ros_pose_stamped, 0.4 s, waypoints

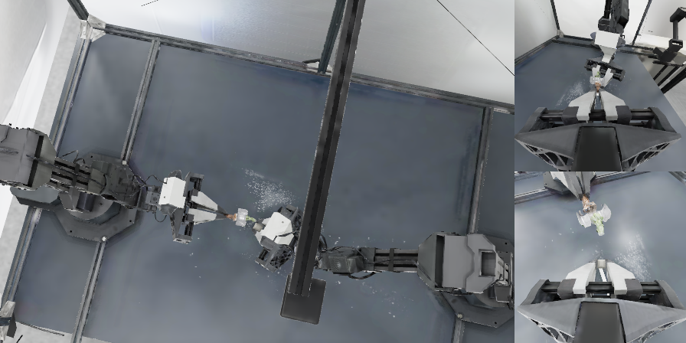R 7 69 38, 24 76 -61, 95 -31 -1, 16. L 10 158 122, 2 -96 -28, -99 -6 12, 5. Camera -135 39 1444, 19 4 -98, 21 -98 0
right_pose: {position: {x: 0.0069, y: 0.0691, z: 0.0382}, orientation: {x: -0.726, y: -0.524, z: -0.357, w: 0.265}}
right_gripper: {position: 0.0164}
left_pose: {position: {x: 0.0098, y: 0.1582, z: 0.1219}, orientation: {x: 0.606, y: -0.523, z: 0.401, w: 0.445}}
left_gripper: {position: 0.0047}

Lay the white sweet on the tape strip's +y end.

right_pose: {position: {x: 0.0051, y: 0.0624, z: 0.0158}, orientation: {x: -0.726, y: -0.533, z: -0.352, w: 0.254}}
right_gripper: {position: 0.0098}
left_pose: {position: {x: 0.0082, y: 0.1548, z: 0.1223}, orientation: {x: 0.601, y: -0.528, z: 0.401, w: 0.446}}
left_gripper: {position: 0.0000}
